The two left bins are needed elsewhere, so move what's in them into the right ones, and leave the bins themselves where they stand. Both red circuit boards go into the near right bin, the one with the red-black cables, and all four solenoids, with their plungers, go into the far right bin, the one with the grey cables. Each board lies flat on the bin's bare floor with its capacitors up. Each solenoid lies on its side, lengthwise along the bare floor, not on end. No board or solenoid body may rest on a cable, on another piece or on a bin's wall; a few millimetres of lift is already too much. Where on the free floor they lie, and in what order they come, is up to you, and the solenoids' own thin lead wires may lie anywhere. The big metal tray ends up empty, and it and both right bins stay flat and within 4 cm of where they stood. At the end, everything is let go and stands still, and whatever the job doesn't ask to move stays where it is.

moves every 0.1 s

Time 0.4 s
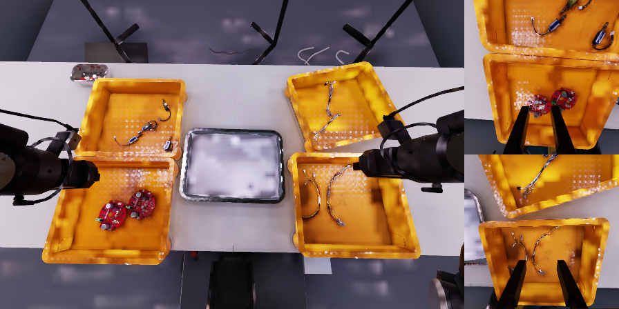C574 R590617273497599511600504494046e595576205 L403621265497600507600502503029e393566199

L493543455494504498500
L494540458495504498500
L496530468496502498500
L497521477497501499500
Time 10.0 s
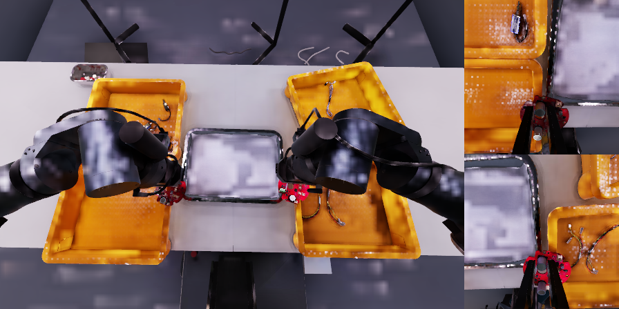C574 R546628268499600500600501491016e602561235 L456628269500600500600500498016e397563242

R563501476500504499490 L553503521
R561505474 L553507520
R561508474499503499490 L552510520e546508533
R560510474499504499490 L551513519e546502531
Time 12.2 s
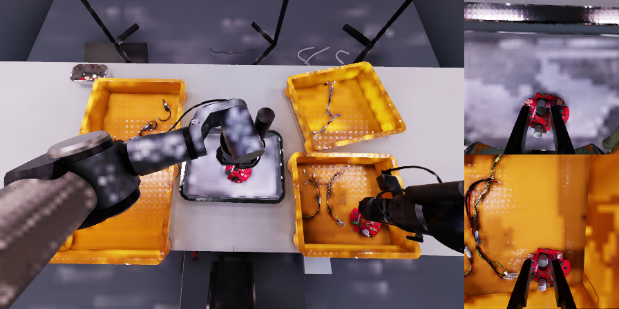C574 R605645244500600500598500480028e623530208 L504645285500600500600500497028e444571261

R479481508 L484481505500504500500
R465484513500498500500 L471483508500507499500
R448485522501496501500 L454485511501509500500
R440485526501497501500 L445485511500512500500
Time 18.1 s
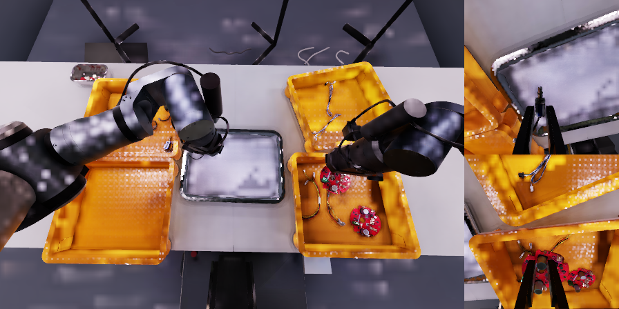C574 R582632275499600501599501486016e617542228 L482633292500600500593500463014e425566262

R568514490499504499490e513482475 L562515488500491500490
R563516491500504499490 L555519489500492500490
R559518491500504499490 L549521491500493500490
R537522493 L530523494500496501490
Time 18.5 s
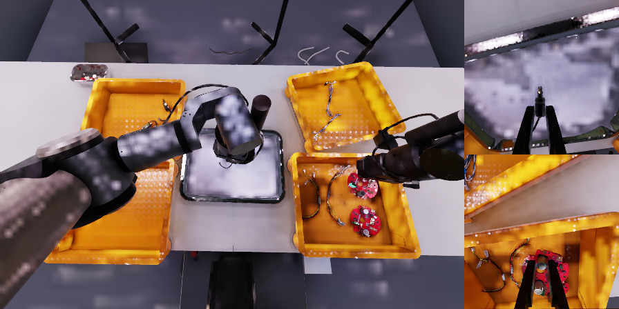C574 R606639272500600501598500481016e620538220 L503642287501600500597499475014e443570262

R520525496 L516523497
R504521498 L504519499
R502514500 L501513498
R499507501 L500507499
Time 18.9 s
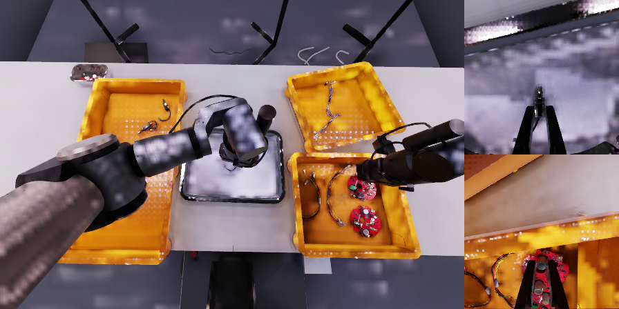C574 R609646271500600500598500480016e619543220 L506648287500600500597500475014e448572260

R499503500 L500503499
Le499497503
Le499497503
hold
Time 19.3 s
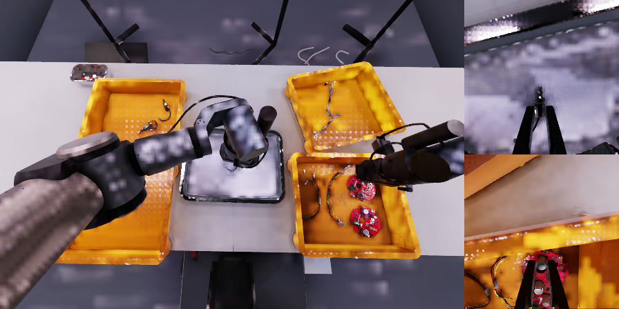C574 R609647271500600500598500480016e619543220 L506648287501600500597500475014e448571261

hold
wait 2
R500499500500500500514 L499501500500499500515
R500499500500500500514 L499501500500499500515
R498491501500500500511 L498494500500500501512
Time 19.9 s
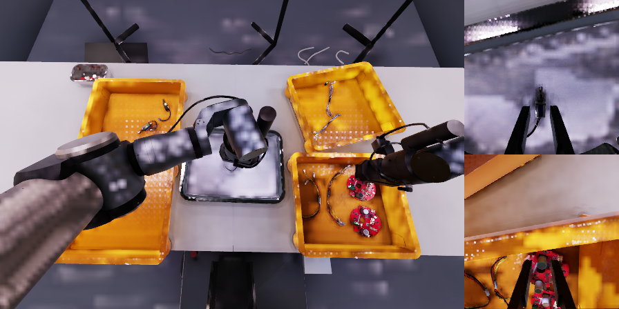C574 R609646271500600500598500480027e619543220 L506648287500600500597500475027e447571261

R496483501 L498486500
R481482502501500500500 L491481502
R467485502503500499500 L483479505
R450486505504500499500 L468481508500501500500
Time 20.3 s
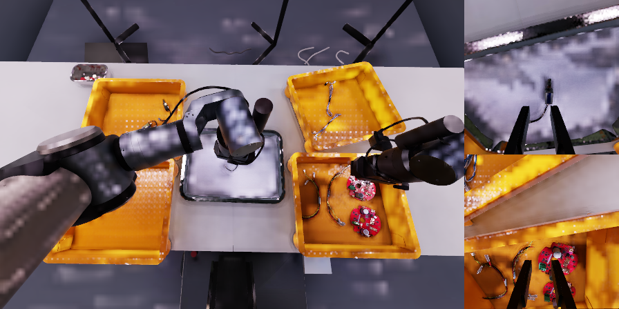C574 R599640273501600504598499479027e619541221 L500641288500600500597500475028e441569263

R441486507505500499500 L459483509
R433486509506499500500 L452484510500501500500
R434486508506499500500 L452484509
R434486508506500500500e477540512 L450484510500501500500
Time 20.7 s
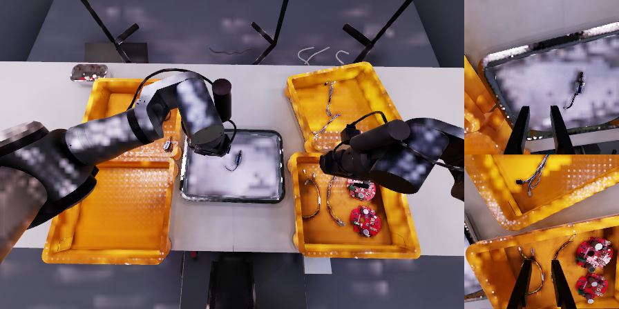C574 R574634276503599512598499478027e614550225 L481634292500600500596499473028e424565263

R434486508506500499500e469544516 L450484510500502500500e458481497
R432490509506500500500 L449487510e460480494
R431495509506500500500 L449490511501501501500
R432500508506500499500 L450494510501501501500
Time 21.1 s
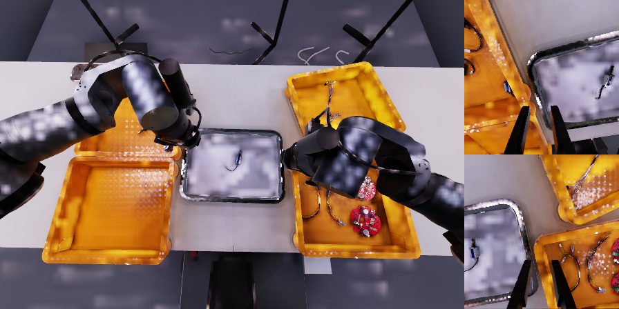C574 R546631281505598521597500476027e598567234 L460629296500600500596500470028e408558260

R433503509506500499500 L450496510500502500500
R435508508506500499500 L456501508
R435512508506500499500 L462506508
R442512506505500499500 L476517504
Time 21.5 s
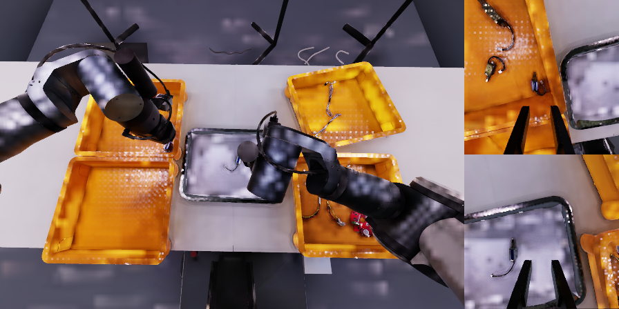C574 R520635285507595529597500476027e576577242 L444631300500600500595500469028e400554256

R449510505504500499500 L486525502
R465508504 L495523499
R475505503502500500500 L499517499
R489502502 L501509500
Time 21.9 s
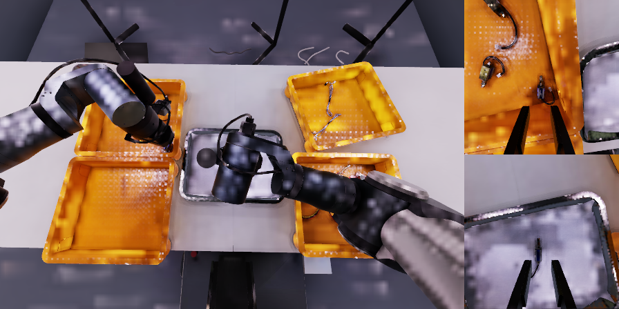C574 R506638287508594533597501475027e562579245 L441639301500600500595500469028e400556254

R496501499 L501503499e502506497
hold
Re500497504
Re500497504
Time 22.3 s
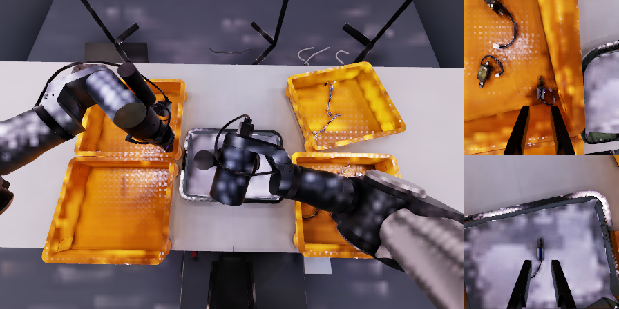C574 R505638287508594533597501475027e562579246 L441639301500600500595500469028e401557254

hold
hold
hold
R499508500500501499500 L501508501500502500500
R498516501500502499500 L502516501500503500500
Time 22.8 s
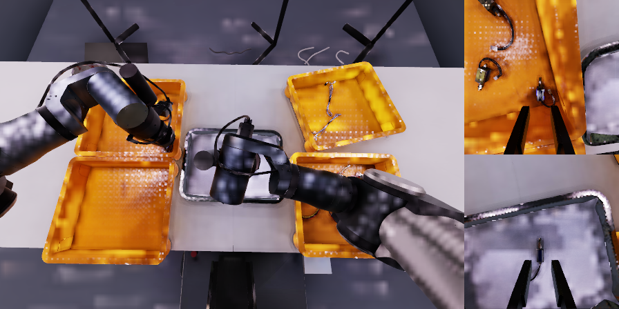C574 R505640287509594533597500474027e561579246 L442641301500600500595500467028e402558254

R497520500 L501521500
R499521499 L500522499
R500516498 L500517499
R500511499e500498503 L500512499
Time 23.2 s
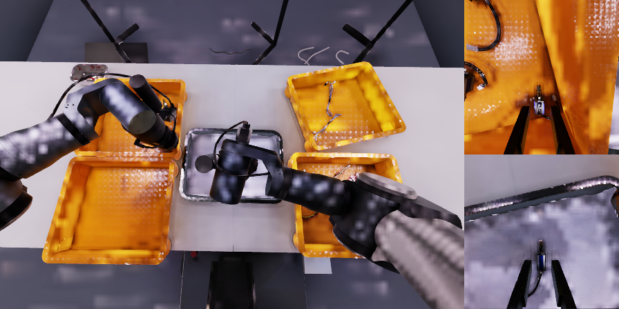C574 R505647287509594533596500474027e559580245 L442648301500600500594500467028e404561254

R500506499500501500473e501497505 L500506500500501500472
R501502501500500500473 L500503499500500500472
R500500500500500500486 L500502500500500500486
R500500500500500500487 L500501500500500500487
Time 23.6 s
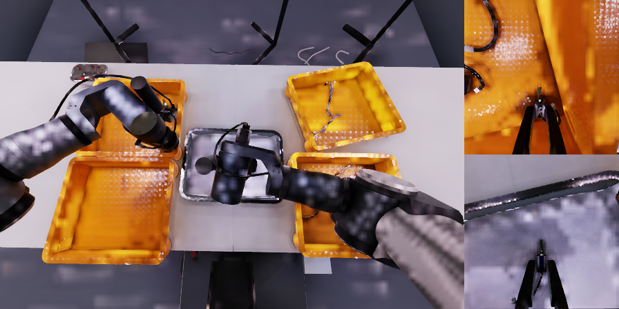C574 R505648287509594533596500473015e560579246 L442649301500600500594500466014e404561254

R501501500500500500487 L500501499500500500487
R501501499 L500501499500500500487
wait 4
R501491500 L499494499
R502481500 L499486499
R513474510500497500490 L499470501
R525472519500494500490 L500459503
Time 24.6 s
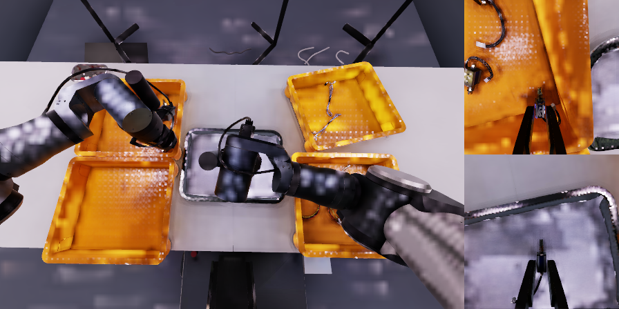C574 R509641289508594532597500477015e565577248 L442641300500600499594500466014e402559254

R542478529501491500490 L506458503
R549483534501489501490 L510462501501499500490
R555486536501489500490 L525476497501498500490
R554486535501489500490 L537488495501497500490
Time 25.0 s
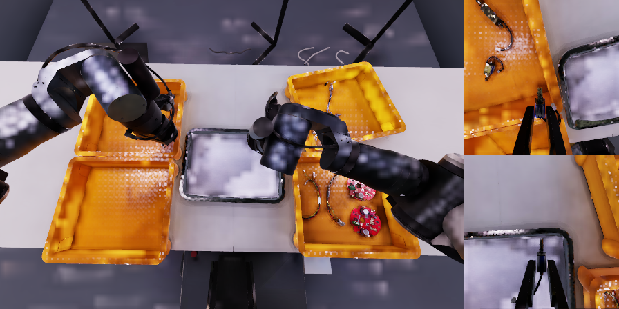C574 R529635301502594534600500493015e584567250 L449629299500600500595500469014e402556256

R554486535501489500490 L550500491500498499490
R555486535500489500490 L554505491500497500490e535522511
R556487536500489500490 L557509489500497500490e540522510
R555486537501489500490e524477495 L556511490500497500490
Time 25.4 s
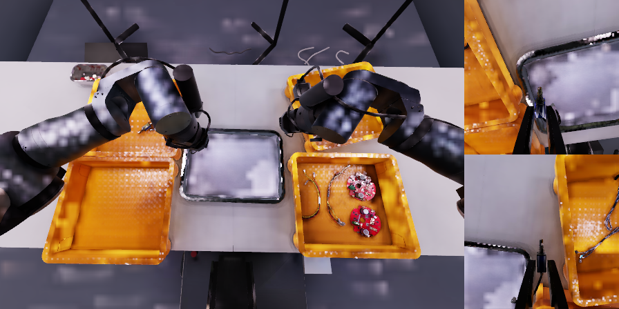C574 R552630315496594533599500512015e599555249 L471632294500600500597500474014e416564260

R555488536501490500490e517482496 L555512490500497500490
R555492535501490500490 L555511490500497500490
R549502532501491500490 L554512489500497500490
R541510529501493500490 L553512490500497500490
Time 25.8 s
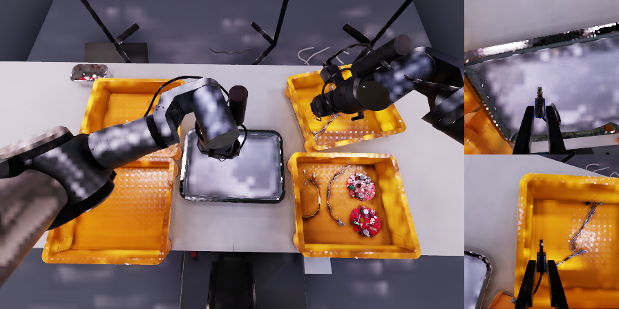C574 R574630327491594532596500528015e602551249 L493638289500600500598500479014e434569262

R528528519500495501490 L544515492500498500490
R518540514500497501490 L535518495501498500490
R507538506 L519520497
R502528503 L509518498
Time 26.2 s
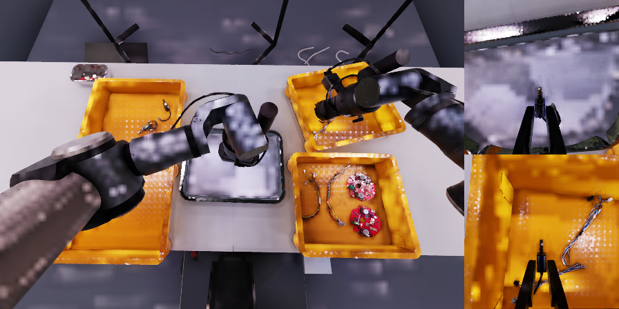C574 R581644331489594532595500532015e595556253 L505645287500600501598500482014e447571261

R498518503 L501514500
R498513501 L500511500
R497505502 L500506501e500497503
R498501502 Le500496504
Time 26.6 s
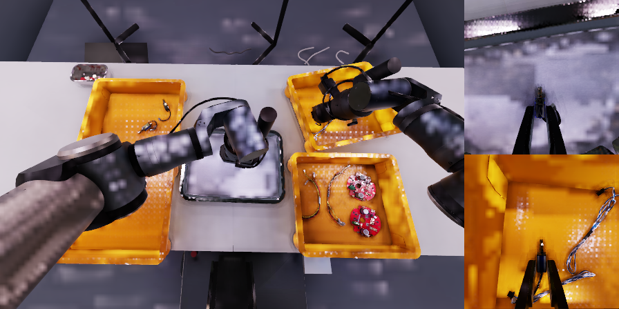C574 R581649332489594532595500532015e591558254 L506649287500600501598500481014e448571260

R498500502 L498501500
R498500501 L497501500
R498499501 L497501500
R498499501 L498501500
R498499501 L498501500
R498499501 L498501500
R498499501 L498501500
L498501500
L498501500
R499500500500499500515 L498501500500500500515
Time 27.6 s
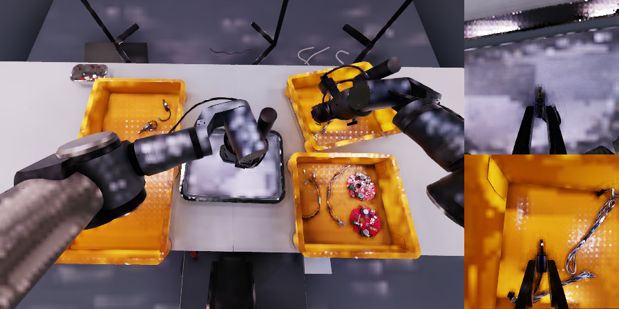C574 R581649332489594532595500532015e591558254 L506649287500600501598500481015e448571261

R499499500500500500515 L498500500500500500515
R499489500500500500512 L497490501500500500512
R499479499 L498480502
R491466492501502499500 L483476509500503500500
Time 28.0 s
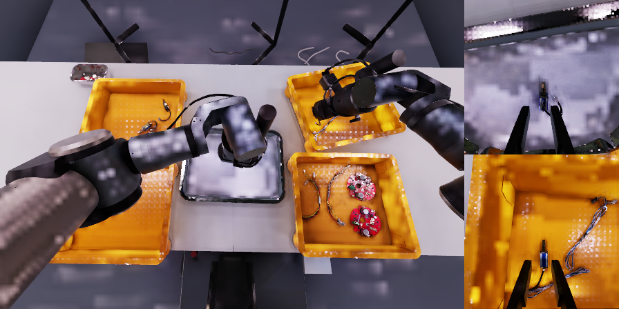C574 R579642332489594532595501531028e595556252 L504644287500600500598500480028e444570262

R481457485502504500500 L468476515500507500500
R467465477503505500500 L451479522501509500500
R458477471503508499500 L444482523501511500500
R448492465503508500500 L438484524500511500500
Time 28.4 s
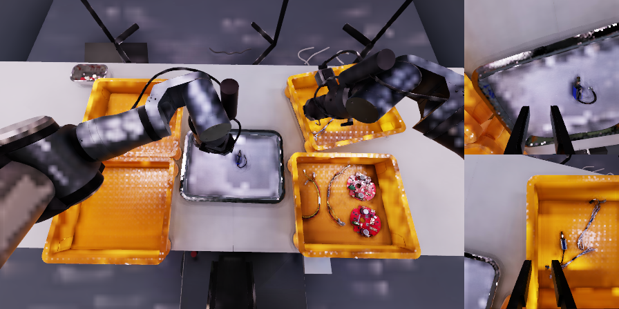C574 R564629323493592538598499519028e602553247 L483637295500600500594500465028e428564264

R446501463503508500500 L440484524500511500500
R444508461503509500500e480536489 L439487525501511500500
R443509463503509501500e471541489 L440490524501511499500
R443511463503510502500 L438494523500511500500
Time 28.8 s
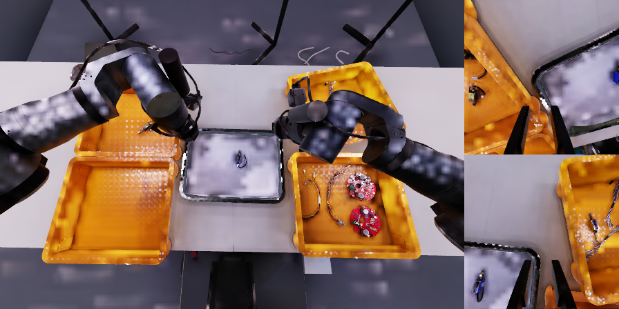C574 R541631309499590543600499504028e593566243 L458632305500600500586500449028e411556263

R444511464503509501500 L438498524500511500500
R442512462503509500500 L438505524501511500500
R443511463503510500500 L438510524501510500500e488497492
R448510465502508501500 L445512520500509500500e496502496
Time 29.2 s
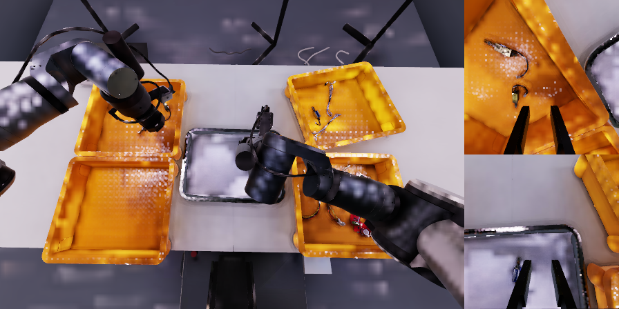C574 R518635295505588548599500489028e575578240 L433635315500600500575500434028e404553261

R456510470502507500500 L454512518500507500500
R469508479502506500500e465514487 L469509513500505500500
R478505485501504500500e476509490 L480505510500503499500
R492504492 L493501507
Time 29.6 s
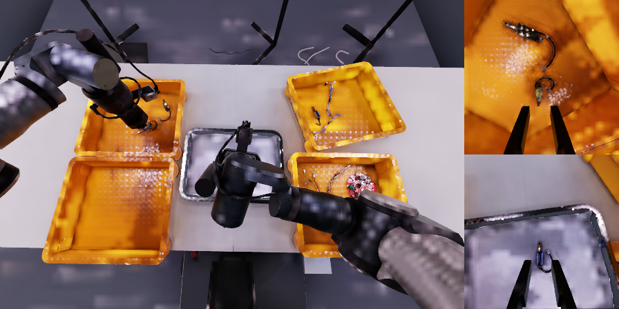C574 R506637287508587549598501482028e562583237 L420639319499600499571500429028e405553261

R498502497 L499499504
R502501500 L504498503
L503498502
L503498502
L503498502
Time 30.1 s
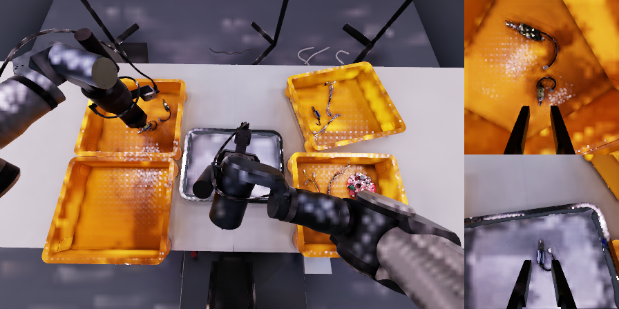C574 R505637287509587549598500482028e561584237 L420639319500600499570500429028e405553261

L502499502
L502499502
L502498502
L502498502
L502499502
L502499502
L502498502
L503498502
L503498502
L502499502
L502499502
L502498502
L503498502
L503498502
L502498502
L502499502
L502499502
L502498502
L503498502
L502498502
L502498502
L502499502
R499508500 L501506501501502500500
R498516500 L500514499501503500500
R497520499 L500520497
R497520499 L500521499
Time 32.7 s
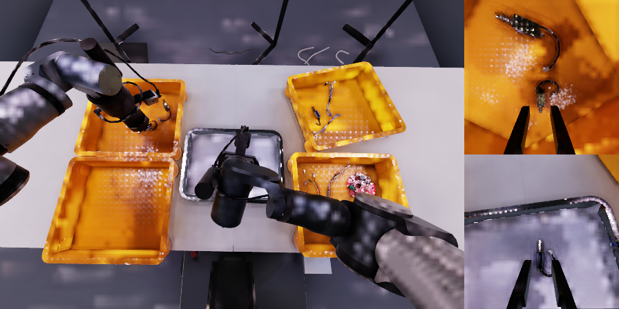C574 R506644287509586549598500481028e561584236 L419645319500600500569500428028e407555261

R498516499 L501516500
R498511500 L502510501
R498505500500499500472e500497506 L502505502501501499472
R498502500500499500472e501497507 L502501502501501499472
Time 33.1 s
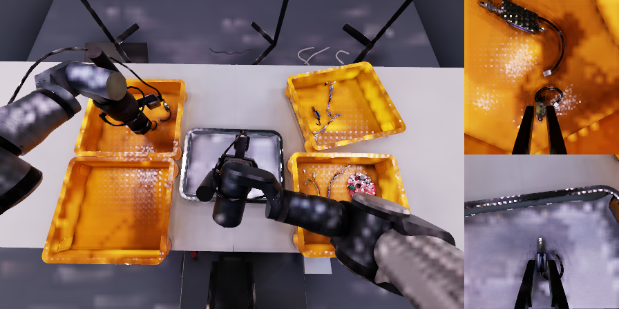C574 R505648286509587549598500482015e560584236 L419649319500600500569500427014e410557261

R499499502500499500485 L502500501500500500486
R499500501500500501486 L501500501500500500489
R499499501500500501486 L502499501500500500489
L502499500500500500489
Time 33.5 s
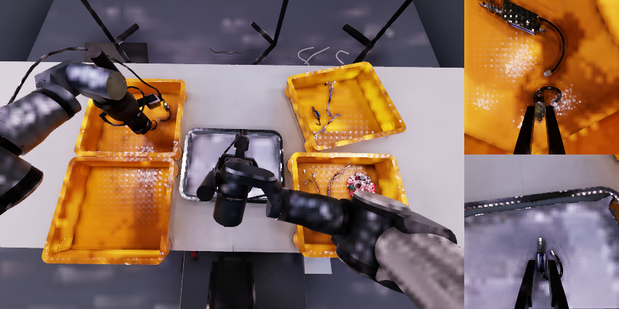C574 R505648287509587549598500482015e560584237 L419649319500600500569500427012e410557262

hold
hold
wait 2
R499490500 L500491501
R500480501 L501481501
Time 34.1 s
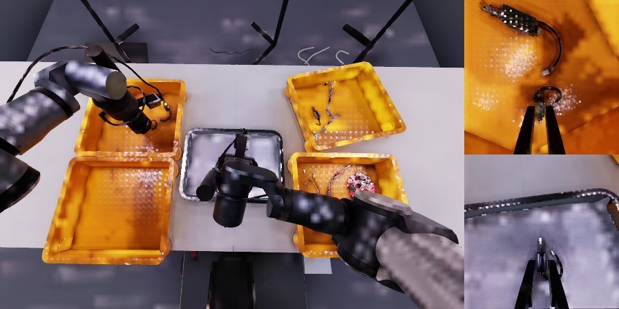C574 R505646287509587549598500482015e562583237 L419647319500600500569500427012e408556261

R512473510 L512470497501499499490
R523470519500499500490 L524464493501497499490
R538477531501498499490 L539467487500497500490
R546485538501497500490 L549472484500496500490
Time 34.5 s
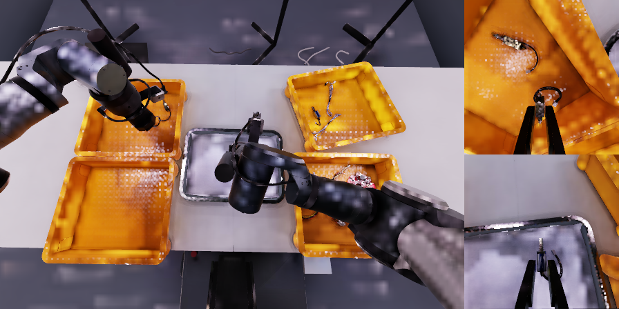C574 R517636295507587549599500485015e572579241 L431634314500600500573500432012e403553260

R552489541 L556481482501495499490
R551488542501498500490 L557488481501495500490
R552488542501497500490 L561496479500495499490e522519505
R553489542501498500490 L562500480500495499490e528523505
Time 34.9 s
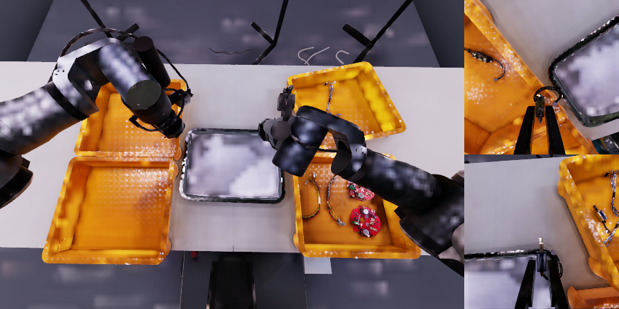C574 R538632311504587549599501490015e588570244 L454630305499600501579501439012e409557261

R553490542500498499490e525480502 L561506479500495499490
R553491542500498499490e520482503 L561509479500495499490
R554496541501499500490 L561509478500495499490
R554500541501498500490 L561509479500495500490
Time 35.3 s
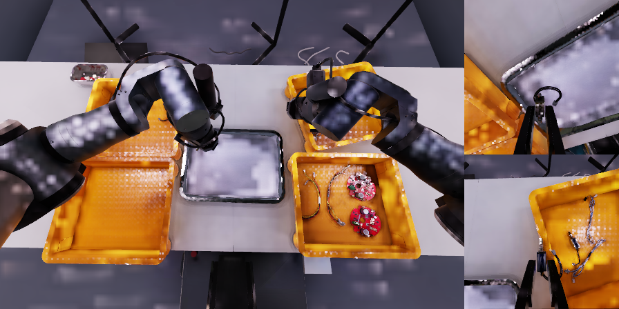C574 R560630328502587549600500495015e595562246 L479634296500600501585500447012e424565263

R552510540 L560510479500495500490
R551517540500499500490 L559510479500494499490
R544525533 L550515482500495499490
R537528529500499500490 L541520486500497500490
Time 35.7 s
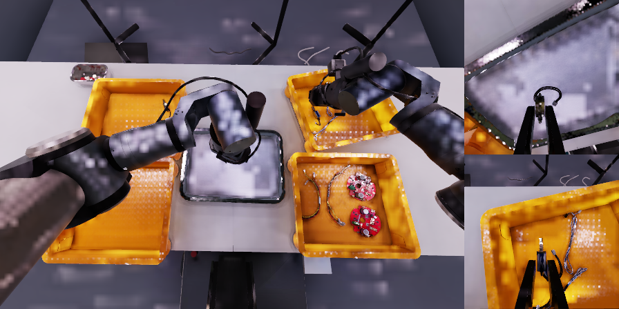C574 R580638343501587550600500498015e593559251 L500640288500600501589500454012e441570262

R520529517 L524523492
R510525509 L512522496
R501520503 L503518499
R501514501 L503513498
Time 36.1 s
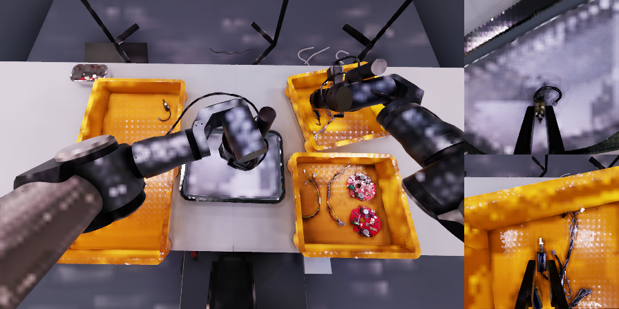C574 R584647346501587549600500498015e584561257 L505648286500600501589500455012e447572260

R499507500 L502506500e501497503
R499502500 L501502500e500496504
L500501500
hold
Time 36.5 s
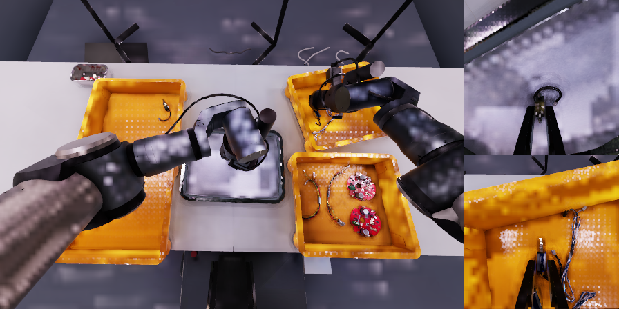C574 R584648346501587549600500498015e583561257 L506649286500600501589500455012e447571261

hold
R499500500501500500514 L499500500500499500517
R500500500501500500514 L499500500500499500517
R500491499500500500511 L499492500500499500513
R500482498 L500483501
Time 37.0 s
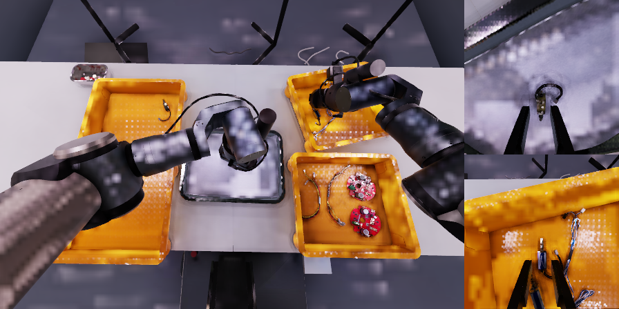C574 R583645346501586550600501497027e586561256 L505647286500600500590501456028e446571261

R488472489500501499500 L491480509501497499500
R477468479499504499500 L482479517502493498500
R464471470499504499500 L468483526504488498500
R458475465500505500500 L461486531505485497500
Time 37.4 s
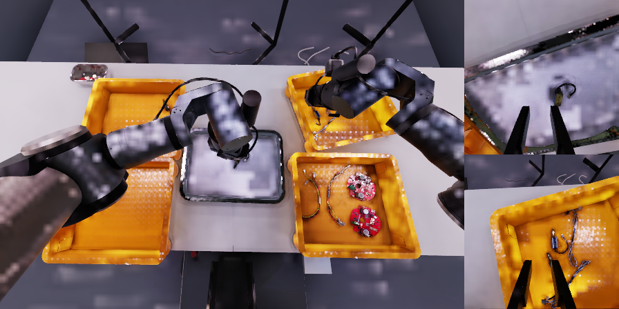C574 R572633338505587550600500491027e594560250 L495639294502600505595500468028e437569263

R453486461500506500500 L455488534505484497500
R453495460500507500500 L456487534505484496500
R449502459499507500500e481527488 L455487535505483497500
R450505459499507500500e474530489 L455487535505483497500
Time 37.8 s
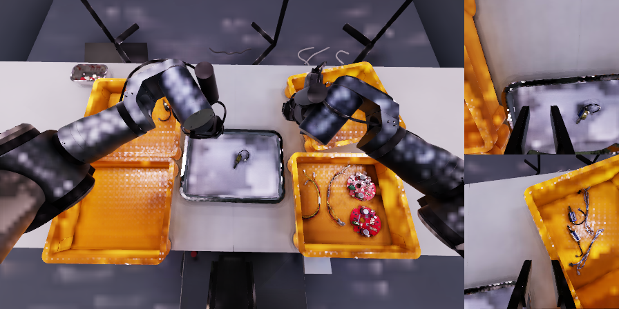C574 R552630322511586549598500479027e590567245 L477634309504599513600497491028e423566262

R448507459500507501500 L455487535505483496500
R450509459500507500500 L454489535505483497500
R449509459499507500500 L453493536505483497500
R449508459499507500500 L454497536505483497500
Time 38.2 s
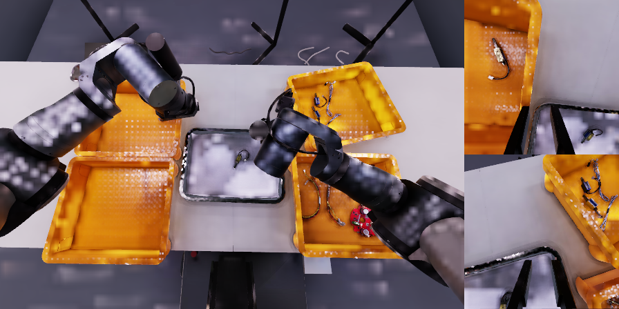C574 R531633306516586548595500468027e576577242 L458631324504598521599492515028e415562261

R449508459500507500500 L453502535505483497500
R450509459500507500500 L455506534505484497500
R457509464499506500500 L462511528504486497500
R462507469499505500500 L470514523504489498500e507505501
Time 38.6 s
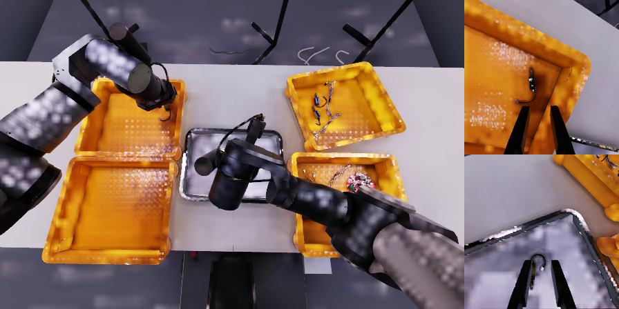C574 R511636292520586546591500459027e559583239 L441635337502596528593487535028e413561261

R474505478499504500500 L482512516503493498500e509505501
R482504483499503500500 L489510510501495498500
R493502492 L496505505
R498501496 L502500503
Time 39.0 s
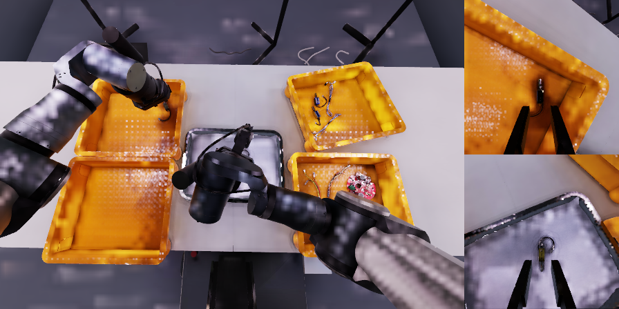C574 R504637286521587545590501456027e551584237 L436638340502596529590486541028e416562261

R502501499 L503498502
L502498502
L502498502
L502498502
L502498502
L502498502
L502499501
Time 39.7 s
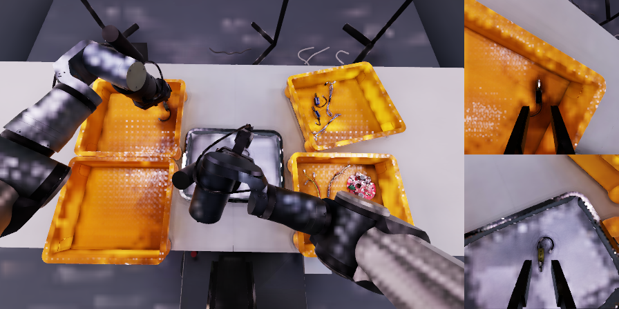C574 R505637286522587545590500456027e551584236 L436638341502595530590485541028e416562262

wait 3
R499508500500498500500 L502508501501501500500
R498516500501496500500 L503516502501502500500
R498520500 L501521500
R499520500 L500521500
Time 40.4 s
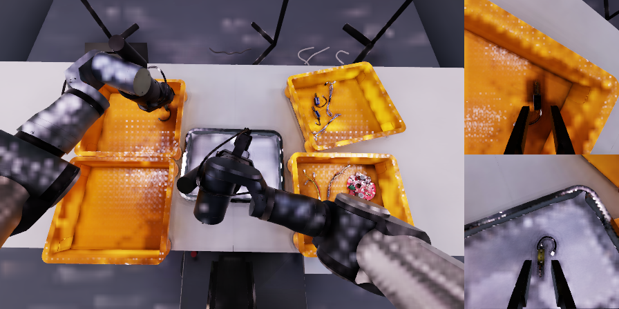C574 R505644286521586546591500458027e552584236 L437644341503595531591484539028e419564262

R499516500e499498506 L500516500
R499511500e500497508 L500512499
R499504502500499500473 L500506500500501500472
R498502501500499500473 L500503499499501500472
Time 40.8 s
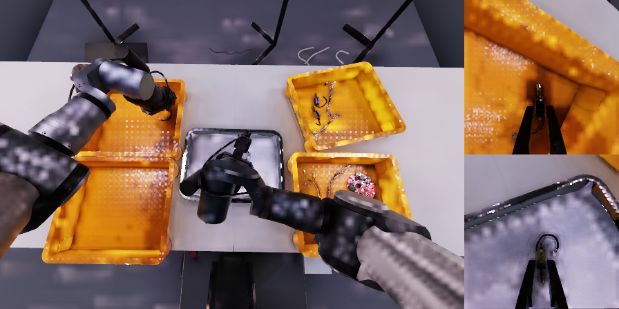C574 R505648286521586546591500459013e552584237 L437648341503595531591484538014e422564263

R498500501500500500486 L500500500500500500486
R499500500500500500489 L500500500500500500488
R499500500500500501489 L499501499500500501488
R499500500500500501489 L498501499500500501488
